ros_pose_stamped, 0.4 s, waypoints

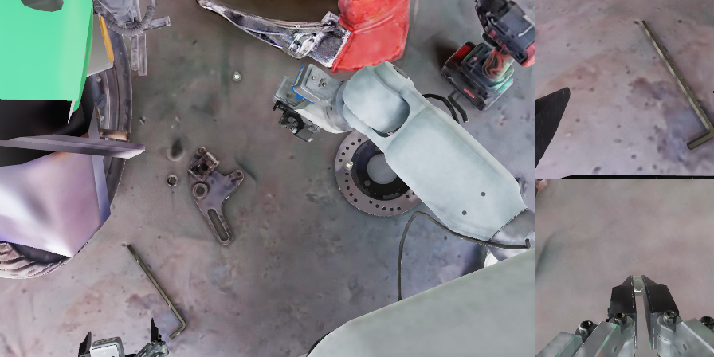R 457 -89 55, 32 34 -89, 72 -69 0, 7. L 211 283 101, 70 -11 -71, -15 -99 0, 100. Camera 117 67 1201, 21 -8 -97, -35 -94 0
right_pose: {position: {x: 0.4568, y: -0.0895, z: 0.0555}, orientation: {x: -0.893, y: -0.381, z: -0.219, w: 0.095}}
right_gripper: {position: 0.0072}
left_pose: {position: {x: 0.2106, y: 0.2831, z: 0.1014}, orientation: {x: 0.921, y: -0.069, z: 0.381, w: 0.031}}
left_gripper: {position: 0.1004}

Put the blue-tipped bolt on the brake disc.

right_pose: {position: {x: 0.4071, y: -0.1944, z: 0.0574}, orientation: {x: -0.913, y: -0.327, z: -0.229, w: 0.086}}
right_gripper: {position: 0.0000}
left_pose: {position: {x: 0.2108, y: 0.2831, z: 0.1014}, orientation: {x: 0.921, y: -0.069, z: 0.381, w: 0.031}}
left_gripper: {position: 0.1014}
